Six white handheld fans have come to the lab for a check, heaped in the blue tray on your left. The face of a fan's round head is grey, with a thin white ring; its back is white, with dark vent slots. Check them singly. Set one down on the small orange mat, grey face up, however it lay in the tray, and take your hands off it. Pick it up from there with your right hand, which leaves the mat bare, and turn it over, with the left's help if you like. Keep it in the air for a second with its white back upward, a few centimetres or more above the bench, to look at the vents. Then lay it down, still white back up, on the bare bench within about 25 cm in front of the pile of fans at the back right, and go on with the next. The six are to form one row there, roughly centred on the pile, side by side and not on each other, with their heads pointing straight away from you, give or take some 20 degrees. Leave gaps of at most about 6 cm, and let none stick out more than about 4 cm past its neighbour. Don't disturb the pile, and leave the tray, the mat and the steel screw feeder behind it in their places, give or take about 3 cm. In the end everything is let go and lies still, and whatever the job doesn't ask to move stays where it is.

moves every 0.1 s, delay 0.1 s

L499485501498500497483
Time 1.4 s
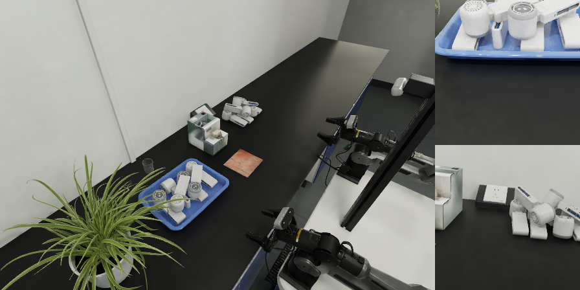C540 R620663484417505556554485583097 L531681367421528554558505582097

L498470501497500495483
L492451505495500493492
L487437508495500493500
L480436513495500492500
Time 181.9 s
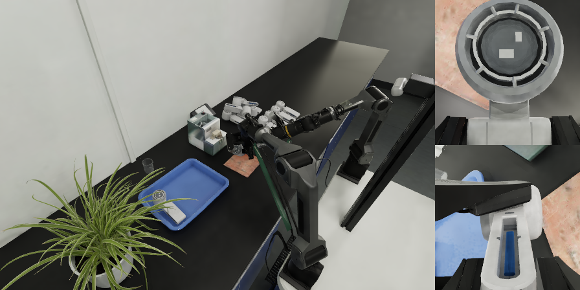C540 R542669455421560517560566545020 L534677461508587549486452587044

R500501500500501499515
R500501500500501499515
R500501500500500499512
hold
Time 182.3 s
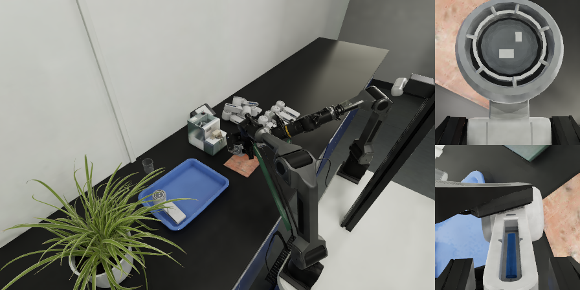C540 R542669455422560516560566545034 L535677461508587548486453587044

hold
hold
R506496499
R512490497500501500500
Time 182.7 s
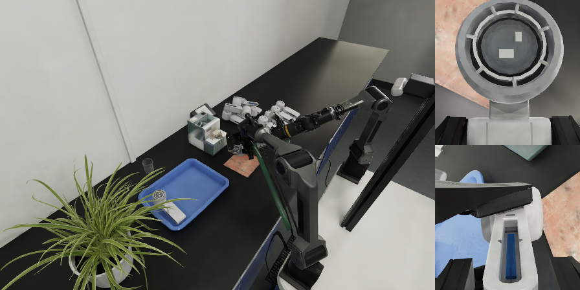C540 R542669456422560517560566545034 L535677461508587548486453587044

R520485495
R526484492
R529482494500499501500 L497507501497501504490
R530480497500500502500 L495514501495503509490
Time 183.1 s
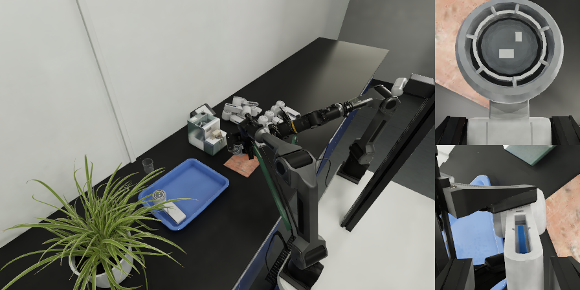C540 R549661454421558518559568543034 L535678461508587548487453587044

R528476502499500505500 L492519502493505514490
R526474505499501506500 L491521502492506517490
R519481505500500505500 L490514503494504515490
R518482508500501506500 L488512504495504516490
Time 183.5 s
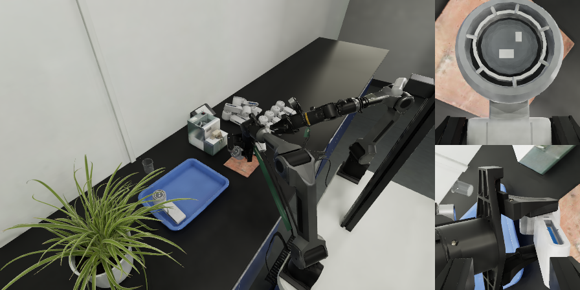C540 R558649456416551518554573541034 L534685461499592539500461592044

R520481509500501507500 L486512505495505518490
R515487507500501505500 L487508505496504515490
R511491506500501504500 L486508506496505517490
R509495505500500503500 L485508507496506520490
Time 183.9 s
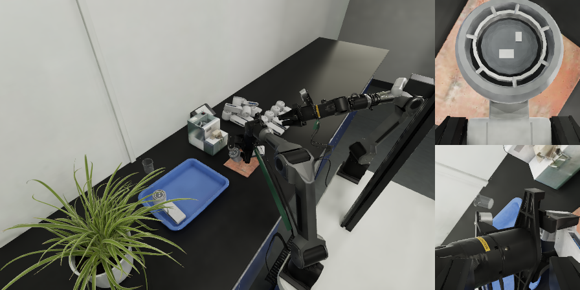C540 R564640458412544520548578539034 L532690462490593534510467594044

R505501503 L484508509495508523490
R500505501 L484507511495509524490
R497509498 L485503513496510525490
R496511498 L485500514497510525490
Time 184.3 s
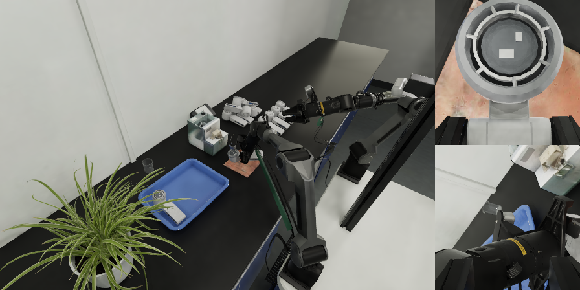C540 R566638460411541521546580539034 L530696464474592529526477594044

R495511498 L486497517498511525490
R495511497 L486496518498511526490
R495509497 L488494520499512526490
R495507497 L489492522500512526490
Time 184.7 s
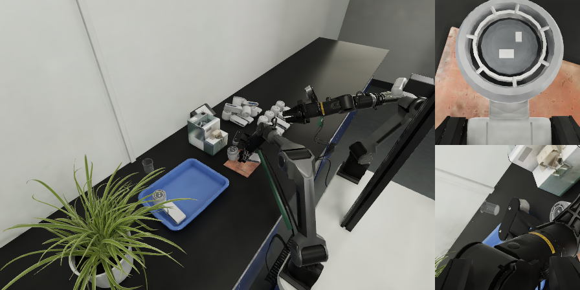C540 R566639460412542521547579539034 L529699469459586530541489590044

R496505498 L491494522501512524490
R497502499 L492498521501511522490
L492501515502507516490
L491502509502504511490
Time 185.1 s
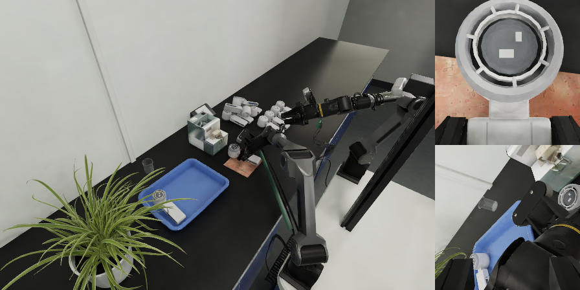C540 R565640459412543519547579539034 L529704475449579535552496585044

L491500505502503509490
L490500501501502508490
L490496501500502508521
L490495500500502507521
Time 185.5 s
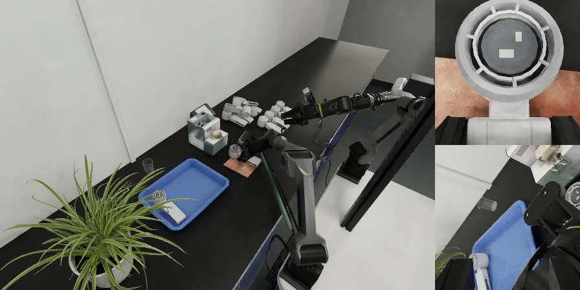C540 R565640459412543520547579540034 L530706476448577537553495585046

L490495500500502507517
L489494498499502507500
L489493498499501507500
L489493497498501507500
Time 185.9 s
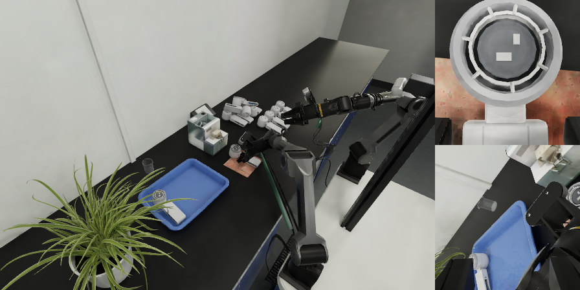C540 R565640459412543520547579540034 L530706477448576538554495584063

L489494498499501506500
L497489493498500505500
L505485489498499503500
L511473484501499500500
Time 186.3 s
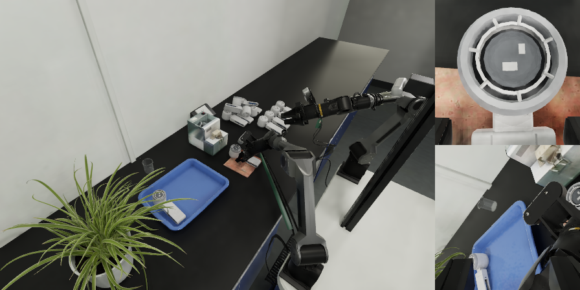C540 R565640459412543520547579540034 L529704475445575538555498583063

L515464481504499499500
L514467485504499498500
L512466485506498497500
L511466482506498496500
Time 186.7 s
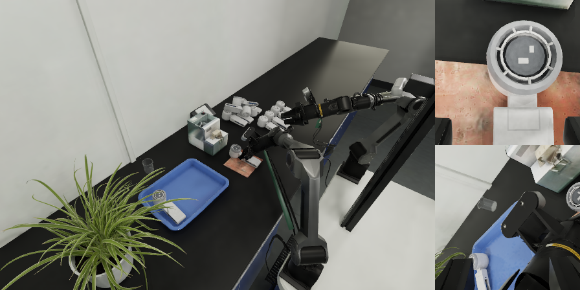C540 R565640459412543520547579540034 L532693471446573541555493584063

L510470482506498496500
L510469481508499495476
L511469480509499494476
L511473483508499494488
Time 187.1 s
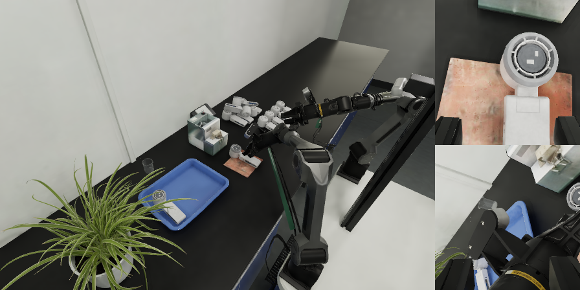C540 R565640459412543520547579540034 L535682463448572546552485584041

L510473482509499494500
L510473479510500493500
L509480483508500494500
L508481483508500494500
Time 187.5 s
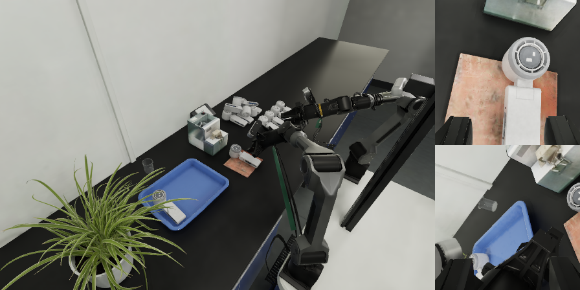C540 R565640459412543520547579540034 L537670456451570552549473583040

L509482481509500493500
L510482478510500493500
L510482479510500493500
L511484479510500493500
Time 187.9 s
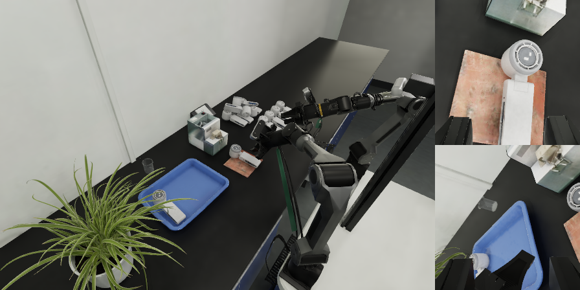C540 R565640459412543520547579540034 L539662447454567558546462580040

L511486479510500492500
R493507501504499496535 L511489478510500492500
R486513503508499492535 L512491478510501492500
R480521505511497488520 L512493479510501492500
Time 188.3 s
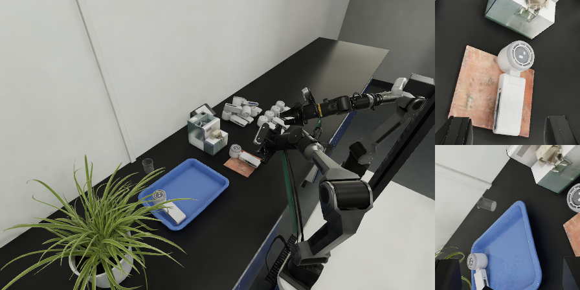C540 R563641459413544520548576543066 L542654436456562565542450576040

R478527507512497485500 L512494479510501492500
R478530507513496484500 L511497484509502493500
R479531507512496483500 L511500490508502493500
R481531507512495484500 L509504500505502495500
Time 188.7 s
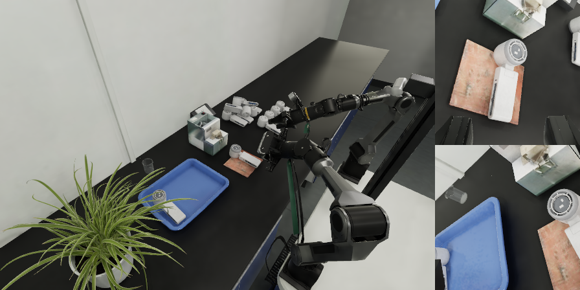C540 R554653462421557523558556559069 L545650425459557572538439570040

R483530506511495484500 L507506508502502496500
R485530506510495484500 L505508513501502497500
R486530506509494484500 L505508514500503498500
R488530506508494485500 L505508514500503498500
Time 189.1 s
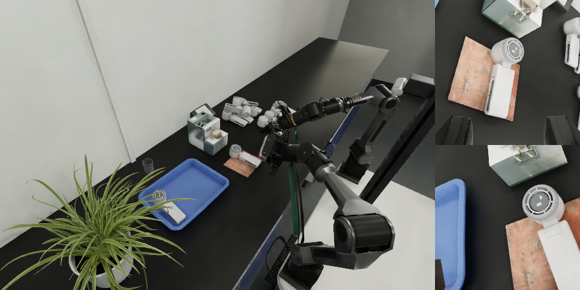C540 R548663464430567525561539569069 L545650424459556572536437569040

R489530505508493485500 L504508514500503499500
R490530504508493485500 L504507512
R492527504507494486500 L502506508
R497516503504496491500 L501503504
